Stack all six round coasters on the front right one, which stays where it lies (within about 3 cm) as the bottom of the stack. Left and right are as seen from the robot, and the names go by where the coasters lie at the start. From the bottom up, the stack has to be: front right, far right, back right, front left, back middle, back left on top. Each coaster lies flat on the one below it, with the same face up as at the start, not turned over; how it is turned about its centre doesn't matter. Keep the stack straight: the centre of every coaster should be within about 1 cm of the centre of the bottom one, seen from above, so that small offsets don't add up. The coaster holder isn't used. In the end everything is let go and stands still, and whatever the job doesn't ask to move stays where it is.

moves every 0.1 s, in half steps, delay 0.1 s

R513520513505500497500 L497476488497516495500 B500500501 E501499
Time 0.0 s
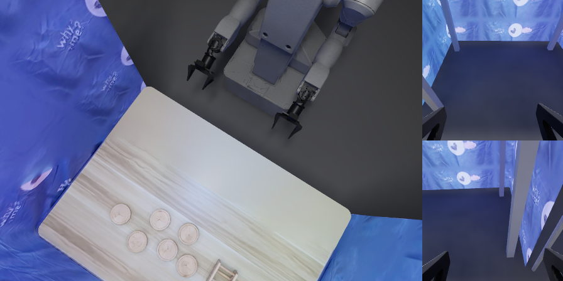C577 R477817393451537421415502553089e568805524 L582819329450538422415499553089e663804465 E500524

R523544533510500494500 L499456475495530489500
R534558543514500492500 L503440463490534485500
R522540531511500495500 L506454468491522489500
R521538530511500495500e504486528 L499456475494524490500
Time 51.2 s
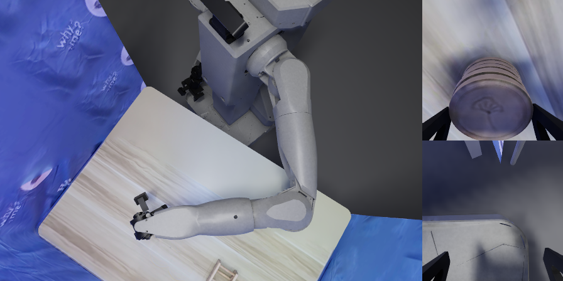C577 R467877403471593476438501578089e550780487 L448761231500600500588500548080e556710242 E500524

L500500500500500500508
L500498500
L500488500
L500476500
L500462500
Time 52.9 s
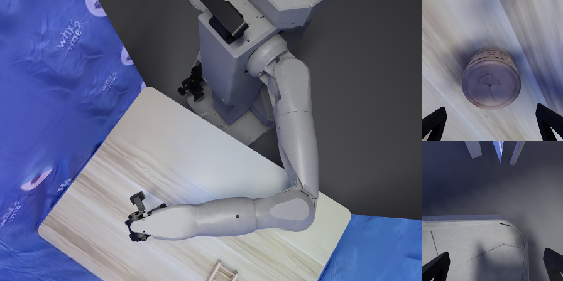C577 R467877403471593476438501578089e550780487 L448749231500600500588500547089e555705242 E500524

hold
hold
hold
hold
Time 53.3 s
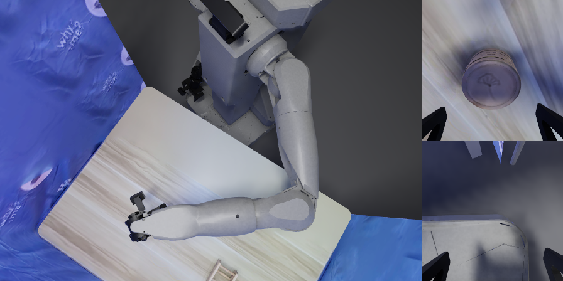C577 R467877403471593476438501578089e550780487 L448749231500600500588500547089e555705242 E500524

hold
hold
hold
hold
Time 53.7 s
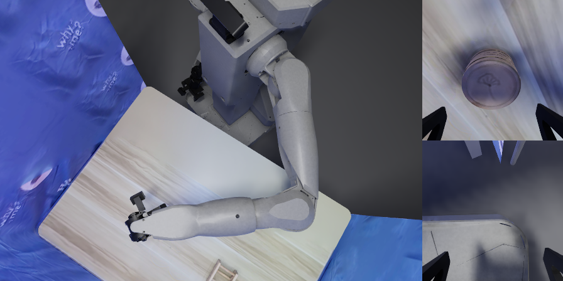C577 R467877403471593476438501578089e550780487 L448749231500600500588500547089e555705242 E500524

done
